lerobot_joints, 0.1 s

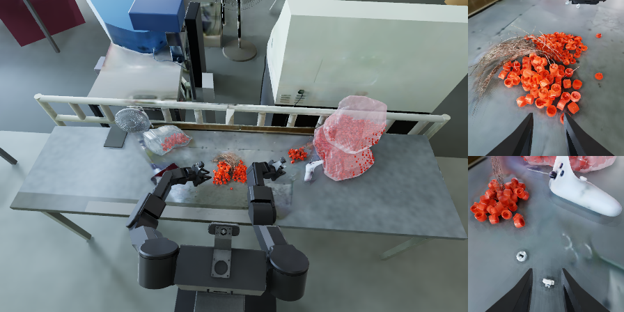R joints -51 -10 -4 -29 -22 -69 0, 608 -276 31, 35 -76 -55, -91 -41 -1, 29. L joints 38 -28 -36 59 36 -52 -22, 537 134 56, 36 -78 -51, -90 -43 2, 31. Camera -156 -38 1316, 55 3 -84, 7 -100 1
{"right_j1.pos": -50.5, "right_j2.pos": -10.1, "right_j3.pos": -4.1, "right_j4.pos": -28.8, "right_j5.pos": -22.3, "right_j6.pos": -69.5, "right_j7.pos": -0.4, "right_grip.pos": 29, "left_j1.pos": 38.3, "left_j2.pos": -28.1, "left_j3.pos": -36.1, "left_j4.pos": 59.3, "left_j5.pos": 35.7, "left_j6.pos": -52.0, "left_j7.pos": -21.5, "left_grip.pos": 31}

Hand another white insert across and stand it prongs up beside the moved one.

{"right_j1.pos": -50.6, "right_j2.pos": -10.3, "right_j3.pos": -5.3, "right_j4.pos": -27.3, "right_j5.pos": -23.5, "right_j6.pos": -68.6, "right_j7.pos": -2.7, "right_grip.pos": 30, "left_j1.pos": 38.0, "left_j2.pos": -28.4, "left_j3.pos": -36.0, "left_j4.pos": 59.6, "left_j5.pos": 35.8, "left_j6.pos": -51.8, "left_j7.pos": -21.8, "left_grip.pos": 32}
